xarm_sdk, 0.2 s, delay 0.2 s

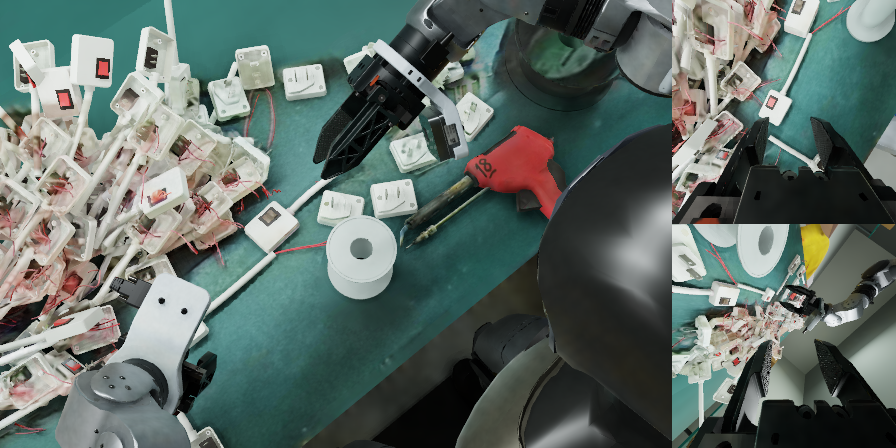R 289 5 152, -10 91 -40, -60 27 76, 46. L 257 197 53, 27 -38 -88, -88 -48 -6, 46. Camera 63 165 770, 27 -20 -94, -62 -78 -1
right.set_servo_cartesian([288.8, 4.7, 151.6, 117.7, 31.1, -158.5])
right.set_gripper_position(473)
left.set_servo_cartesian([257.0, 197.3, 53.2, -175.9, -27.5, -63.4])
left.set_gripper_position(478)

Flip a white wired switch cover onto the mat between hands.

right.set_servo_cartesian([288.7, 4.8, 151.3, 117.8, 31.1, -158.4])
right.set_gripper_position(479)
left.set_servo_cartesian([272.9, 198.6, 57.3, -175.4, -24.4, -70.6])
left.set_gripper_position(484)
